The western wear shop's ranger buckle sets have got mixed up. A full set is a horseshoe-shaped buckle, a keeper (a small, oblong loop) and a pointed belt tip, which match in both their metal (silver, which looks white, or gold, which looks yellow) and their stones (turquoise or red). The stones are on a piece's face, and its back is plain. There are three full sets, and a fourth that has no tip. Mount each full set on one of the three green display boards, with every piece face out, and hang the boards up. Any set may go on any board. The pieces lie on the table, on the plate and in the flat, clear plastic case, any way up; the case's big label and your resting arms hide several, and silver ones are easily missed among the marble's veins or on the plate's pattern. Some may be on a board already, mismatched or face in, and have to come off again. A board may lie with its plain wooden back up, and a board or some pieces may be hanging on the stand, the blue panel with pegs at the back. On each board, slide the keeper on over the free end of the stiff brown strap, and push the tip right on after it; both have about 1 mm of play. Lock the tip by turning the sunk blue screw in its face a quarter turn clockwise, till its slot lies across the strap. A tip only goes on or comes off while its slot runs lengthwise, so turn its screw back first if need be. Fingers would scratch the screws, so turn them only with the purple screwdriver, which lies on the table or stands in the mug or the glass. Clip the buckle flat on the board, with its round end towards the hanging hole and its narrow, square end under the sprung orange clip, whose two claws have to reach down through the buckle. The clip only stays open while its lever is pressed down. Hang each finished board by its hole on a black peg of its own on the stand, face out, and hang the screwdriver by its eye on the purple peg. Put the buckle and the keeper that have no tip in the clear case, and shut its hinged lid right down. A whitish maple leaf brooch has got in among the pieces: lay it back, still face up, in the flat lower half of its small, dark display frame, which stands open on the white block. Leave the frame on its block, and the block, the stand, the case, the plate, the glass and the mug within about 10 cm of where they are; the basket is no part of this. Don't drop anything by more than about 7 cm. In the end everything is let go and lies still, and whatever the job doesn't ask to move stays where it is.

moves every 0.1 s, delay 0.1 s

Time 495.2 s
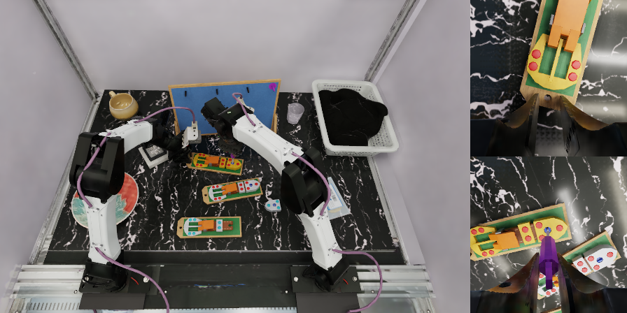C557 R506697382516589544593501463017 L466718387571571507510500400022

R504513496496499498490 L495514496497499504500
R503510497497497498490 L495514496497499504500
R502507498498495499490 L495514496497499504500
R501504499498492499490 L495514496497499504500
R501501500499491500490 L495514496497499504500
R502498499499491500490 L495514496497499504500
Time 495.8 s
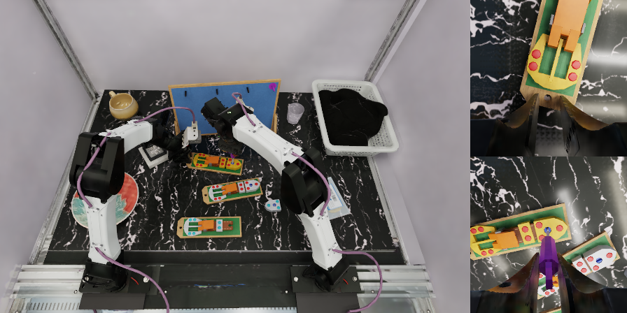C557 R506697382515589544594501465016 L466718387571571507510500400022

R503494499499491500490 L495514496497499504500
R503488498499492500490 L495514496497499504500
R503483497499492500490 L495514496497499504500
R502480498500493501490 L495515496497499504500
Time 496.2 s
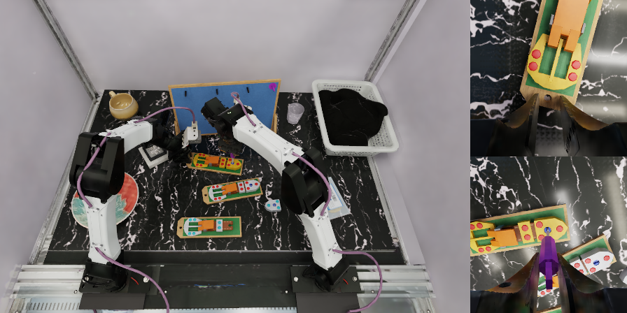C557 R505697382514589544596500471017 L466718387571571507510500400022

R501477500501494501490 L495514496497499504500
R501478502502495502490 L495514496497499504500
R501479504503497502490 L494515495497499504500
R501481504503497502490 L494514495497499504500
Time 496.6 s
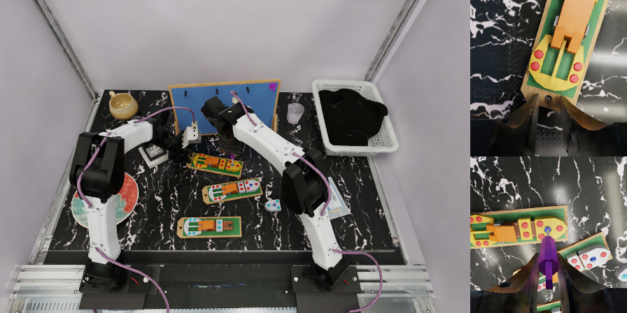C557 R505696381512590542597499474017 L466718388571570507509500400022

R501481504503498502490 L494515495497499504500
R501482505503498502490 L494514495497499505500
R501482505503498502490 L494514495497498505500
R501484506504498501490 L494515495497499505500
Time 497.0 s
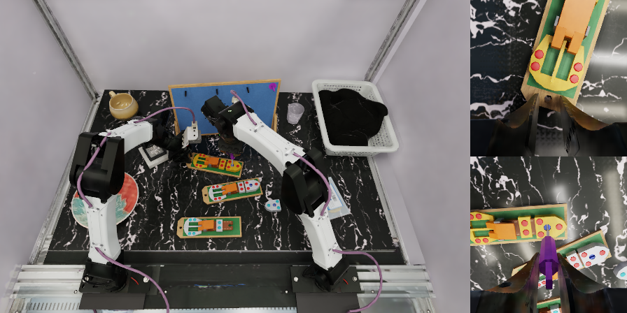C557 R505695380512590541597499476017 L466718388571570507509500400022

R502486506504499501490 L494515495497499505500
R503489505504500501490 L494514495497499505500
R502490504504501501490 L494515495497499505500
R501490504503501501490 L494515495497499505500
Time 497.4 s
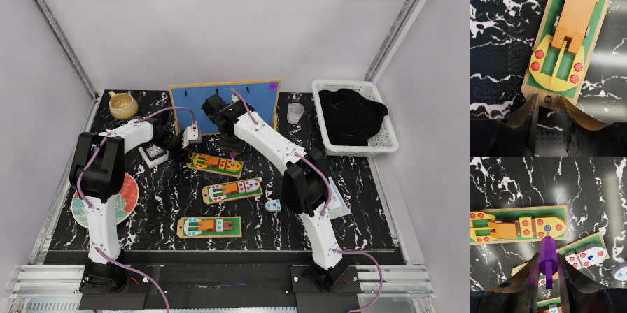C557 R505694381511590542597499477017 L466718388571570507510500400022

R500492503503501501490 L494514495497499505500
R500495503 L494514495497499505500
R500498502 L494515495497499505500
R500499502 L494515495497499505500
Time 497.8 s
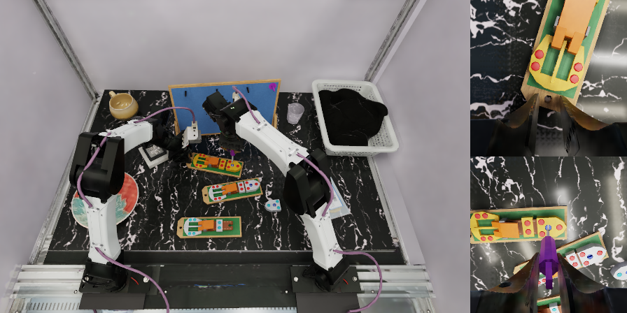C557 R505691381510590543597500477017 L466718388571570507510500400022

L494515495497499505500
L494514495497499505500
L494514495497499505500
L493514495497499505500
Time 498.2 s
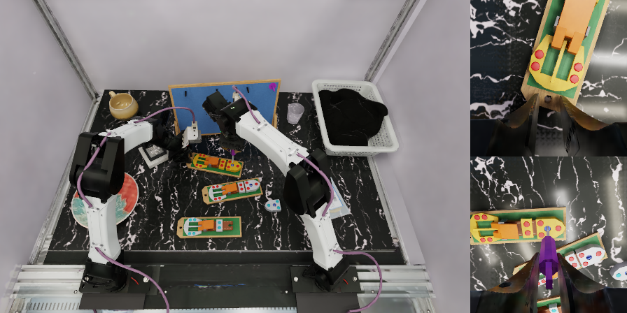C557 R506691382511589544597500477017 L466718388571570507510500400022

L494514495497499505500
R499496498499499501490 L495511495497499503500
R499491496498499501490 L497508495497499502500
R501491490494490500490 L498499495497500501500
R504494483489481499490 L500492495498500500500
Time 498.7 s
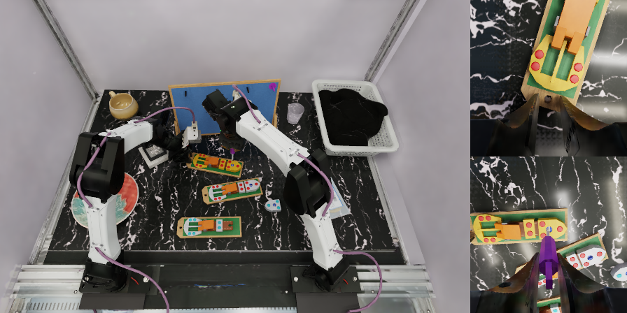C557 R505689383509588546597501477017 L466718388571570507510500400022

R511501474484469497490 L502481495
R515503469481459496490 L503471496500501501500
R518503466481452496490 L515468481502503501500
R519506464481447497490 L526465469505505501500
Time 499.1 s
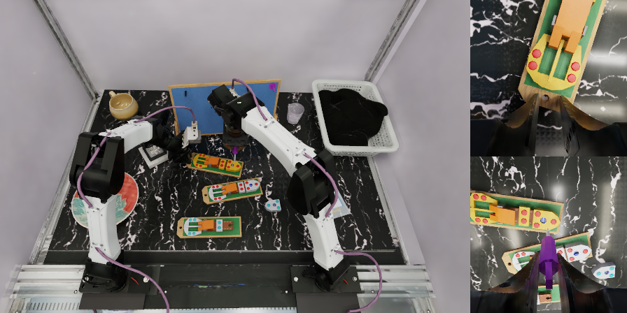C557 R507686380501592540600499501016 L466718386571571505510497401022

R518509463482442498490 L534468452507507501500
R516509463483440500490 L537471444509508500500
R514508465486438503490 L530480443508507500500
R512506466488437506490 L523486444507506500500
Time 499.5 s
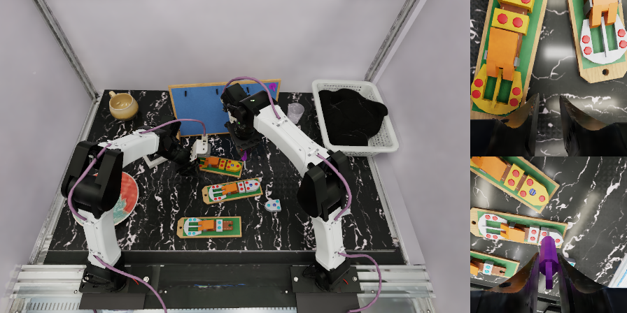C557 R513686373488596526588498547016 L476714367570571497500495400022

R510505468491437509490 L515489457506504500500
R507505470494438511490 L510490467505502500500
R503505472496443513490 L506487488506500500500
R500505473497446514490 L503487501507499499500
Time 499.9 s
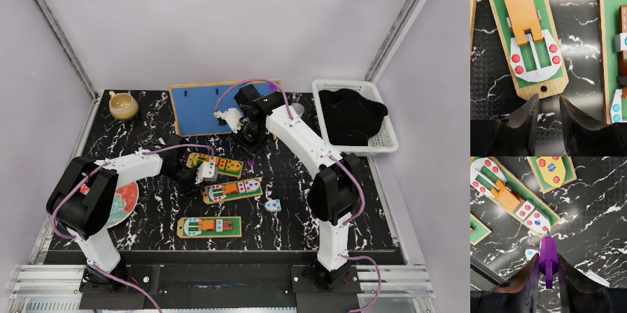C557 R518685368474596512551503586016 L480715349569572491493493400022

R497505475498452515490 L502486509507499499500
R495505476499455516490 L502486509507499499500
R494507478500460515490 L502487508507499499500
R493507480501464515490 L502487508506499499500
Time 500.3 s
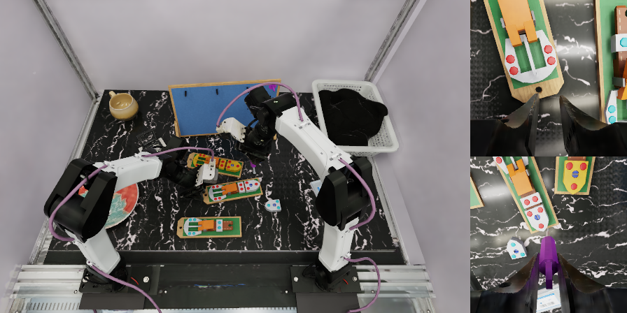C557 R519684365462593502510502599017 L480715349569572491494494400022

R492512482500471513490 L502488507506499499500
R492517485499477511490 L501492504504500500500
R492521486497485508490 L501496503
R493523486495490506490
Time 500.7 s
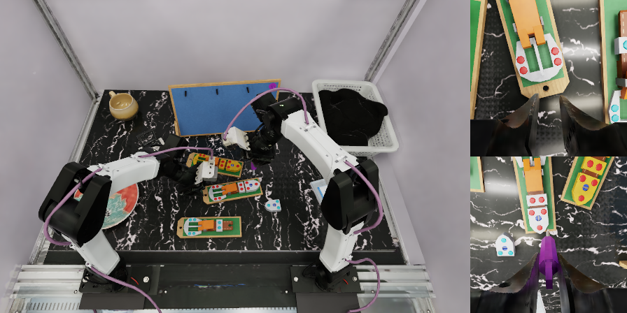C557 R520686362457590497485497599017 L481712350569572496495499400022

R493517487494494506490
R492511488494495506490
R492507489494496506490
R492507488494497506490
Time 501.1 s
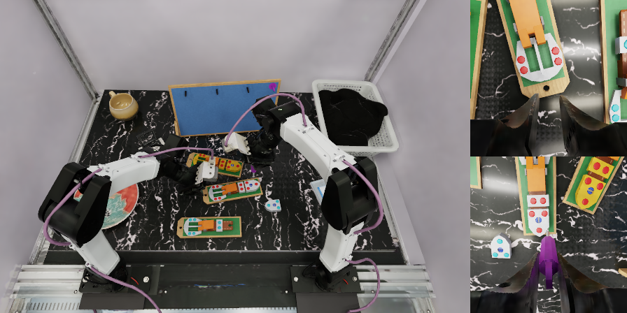C557 R520689362457590495481496598017 L481712350569572496495500400022

R493507487493497506490
R493507487493498506490
R494505488493498505490
R495503491495499504490
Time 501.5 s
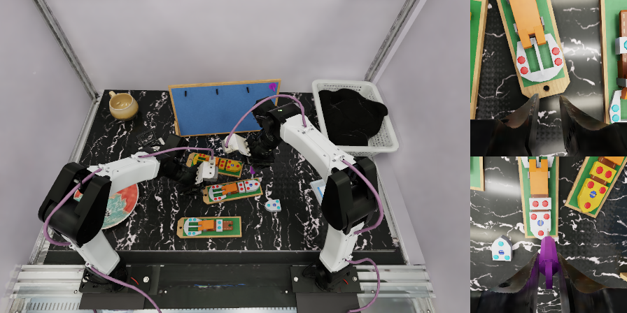C557 R519690361455589493479497598017 L481711351569572496495500400022

R496502494496499503490
R498502495497499501490 L499502498
R500502497 L499502498
R501502498 L499502498
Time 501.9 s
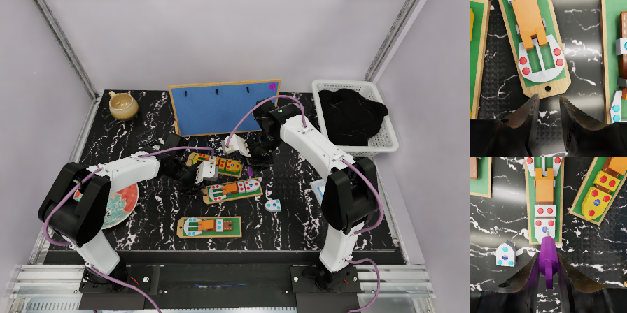C557 R517690359452587490478499598017 L481711351569572497495500400022

R502502498 L500502499
R502502499
R501502499
R501502500
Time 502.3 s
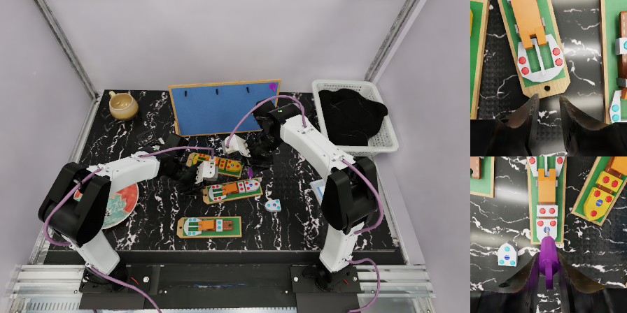C557 R518690359452587489478500598017 L481711351569572496495500400022

R500502501
R500502501
R500502501
R500502501
R500502501
R500502501
R500502501
hold
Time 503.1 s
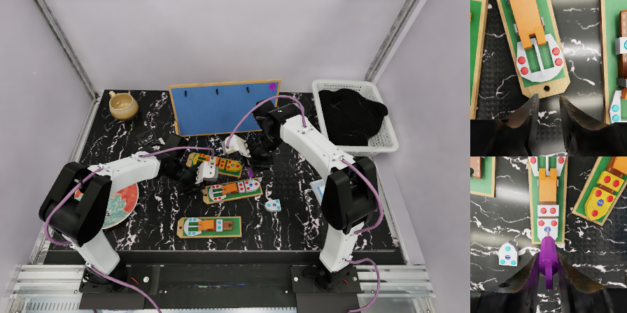C557 R518690358452587489478501598017 L481711351569573496495500400022

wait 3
R500501503502501500490 L502503502501500498500
R500502505502502501490 L505506505503501497500
R500505505503503502490 L506513505503501497500
R501508504502503502490 L506519504503502497500
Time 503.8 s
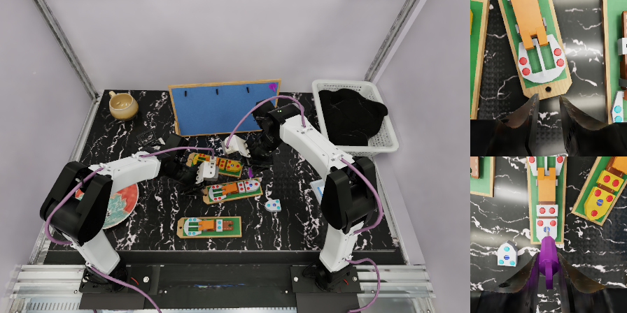C557 R518691359452587489478500598017 L481712352569572497495501400022

R502508502502503501490 L501523497500501500500
R502504502502503502490 L497523493498501502500
R502502501502503501490 L496517493
R503500500501503501490 L496513494498500501500
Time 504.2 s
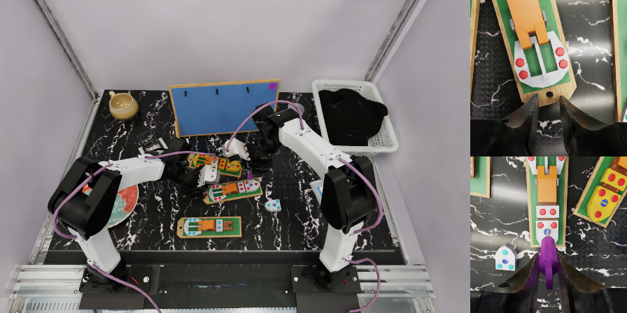C557 R518695359452587489479501598017 L482718351569573495494500400022

R503497501502503501490 L496512495
R503497501502502501490 L496512494
R503497501502502501490 L496512494
R503497501 L496512494
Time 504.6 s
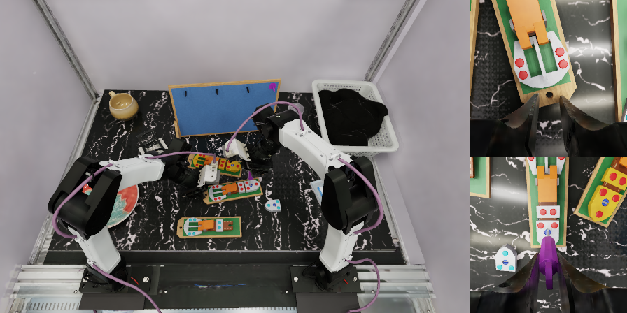C557 R518695358452587489479501598017 L482718351569572495493500400022

R502497501 L496512494
R502497501 L496512494
R502497501 L496512494
R502497501 L496512494
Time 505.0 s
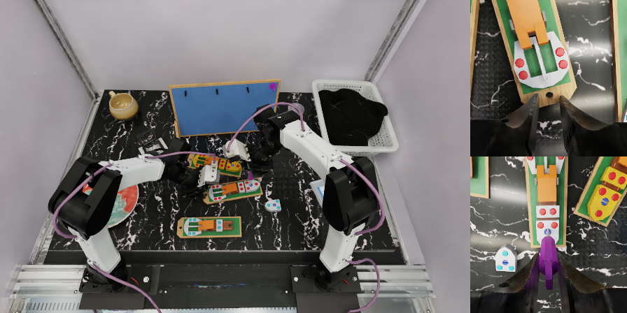C557 R518695358452587490480500598016 L482718351569572495493500400022

R500497501 L496512494
R499496501 L496512494
R498496500 L496512494
R498496500 L495512494
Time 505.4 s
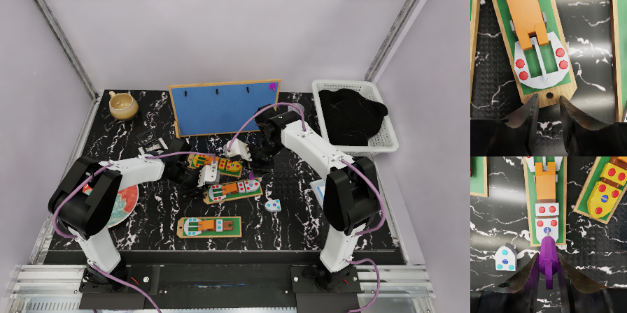C557 R519695359452587491481500598017 L482718352569572496493500400022

R498497500 L495512494498500502500
R498498500 L495512494498500502500
L495512494498500502500
L495512494498500502500
R498499499 L495512494498500503500
R497500499 L495512494498500503500
R498500499 L495512494498500503500
R498500499 L494512494498500503500
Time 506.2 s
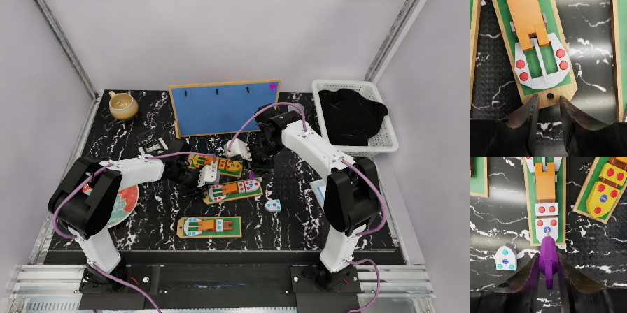C557 R519695359451587491482500598017 L482718352570572496493501400022

R498500499 L495512494498500503500
R498500499 L495512494498500503500
R498500500 L495512494498500503500
L495512494498500503500
L494512494498500503500
L495512494498500503500
L495512494498500503500
